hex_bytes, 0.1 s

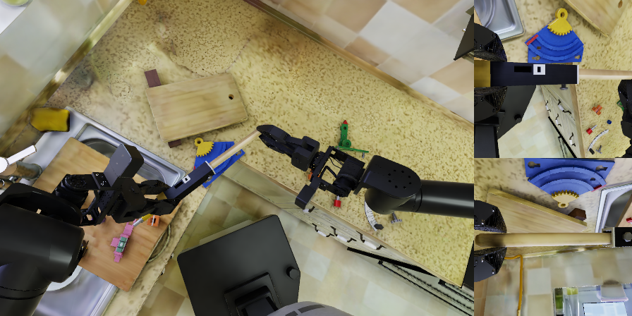R 158 634 205, -76 37 53, -25 -92 29, 19. L -74 649 25, 63 77 9, 56 -38 -74, 32. Camera 799, 14 97 19, 99 -14 0

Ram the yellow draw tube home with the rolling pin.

7E57FF7F4800800800FFF800800800800800800FFF
